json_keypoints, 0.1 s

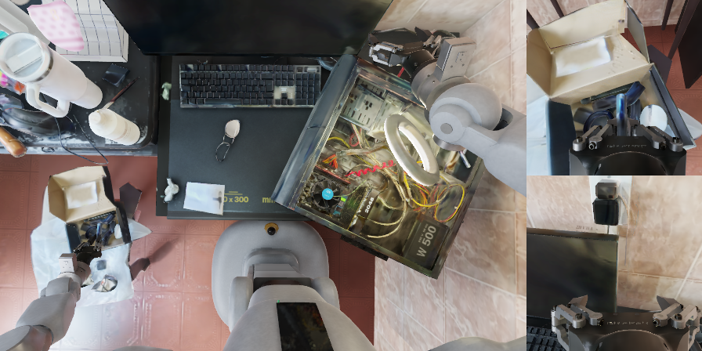R 657 -221 312, 80 12 -59, 16 -99 1, 102. L 121 675 -242, 48 9 -87, 1 -99 -10, 17. Camera 295 74 971, 5 -2 -100, 2 -100 2
{"right": {"points": [561.4, -235.2, 382.8, 647.5, -160.9, 310.8, 666.4, -281.2, 312.3]}, "left": {"points": [63.1, 664.1, -137.3, 120.7, 657.0, -243.9, 120.4, 693.4, -240.2]}}

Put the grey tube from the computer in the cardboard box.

{"left": {"points": [62.1, 662.3, -144.2, 119.5, 663.0, -250.1, 119.3, 682.9, -248.1]}}
